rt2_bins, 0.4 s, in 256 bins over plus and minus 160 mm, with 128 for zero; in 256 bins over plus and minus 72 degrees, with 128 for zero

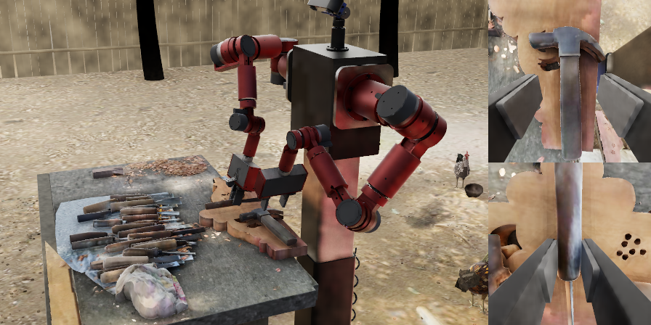R 305 -113 70, 30 2 -95, 5 -100 0, 21. L 242 77 127, 3 -44 -90, -100 -6 0, 56. Camera 910 1612 876, -33 -88 -34, -94 35 0

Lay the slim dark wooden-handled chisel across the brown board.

0 128 128 119 128 128 128 255 128 128 128 128 128 128 74
